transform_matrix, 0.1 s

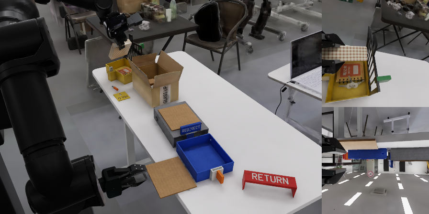R 259 -234 53, 100 -5 1, -1 0 100, 31. L 438 508 179, 22 58 -79, 22 -81 -54, 22. Camera 39 -869 761, 34 75 -56, 91 -42 0
right matrix: 0.051 -0.007 0.999 0.259 0.999 -0.001 -0.051 -0.234 0.001 1.000 0.007 0.053; gripper: 0.031
left matrix: 0.951 0.222 0.215 0.438 0.060 -0.814 0.578 0.508 0.304 -0.537 -0.787 0.179; gripper: 0.022

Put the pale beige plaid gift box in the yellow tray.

right matrix: 0.051 -0.007 0.999 0.259 0.999 -0.002 -0.051 -0.233 0.002 1.000 0.007 0.053; gripper: 0.030
left matrix: 0.954 0.221 0.202 0.441 0.063 -0.808 0.586 0.514 0.293 -0.547 -0.785 0.165; gripper: 0.017
